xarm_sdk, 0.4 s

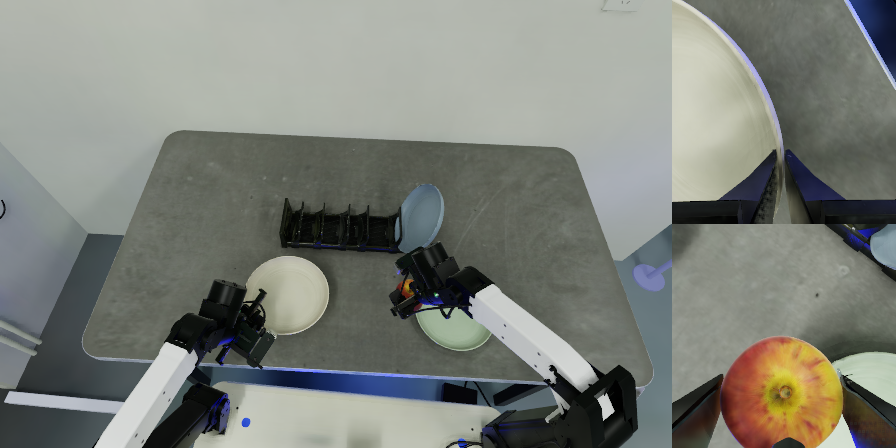R 286 -107 119, 32 24 -91, 61 -79 1, 68. L 184 229 107, 37 -25 -89, -75 48 -45, 4. Camera -92 44 959, 55 4 -84, 9 -100 1
right.set_servo_cartesian([286.4, -106.6, 119.3, 179.5, -23.8, 37.9])
right.set_gripper_position(660)
left.set_servo_cartesian([184.0, 229.0, 107.4, -153.4, -0.2, -122.9])
left.set_gripper_position(40)

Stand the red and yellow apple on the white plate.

right.set_servo_cartesian([286.5, -106.7, 119.3, 179.5, -23.8, 37.9])
right.set_gripper_position(504)
left.set_servo_cartesian([194.5, 132.1, 82.3, -154.7, 0.2, -120.5])
left.set_gripper_position(0)
